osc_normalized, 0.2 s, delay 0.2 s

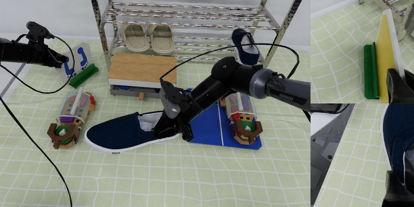R 259 13 132, -29 66 -69, 95 26 -14, 11. L 539 362 133, 68 -38 -63, -51 -86 -4, 6. Camera -20 18 579, 64 1 -77, 5 -100 2

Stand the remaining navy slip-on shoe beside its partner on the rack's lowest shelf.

[0.000, 0.000, 0.000, 0.000, 0.000, 0.000, 1.00, 0.001, 0.001, 0.003, 0.000, 0.000, 0.000, 1.00]
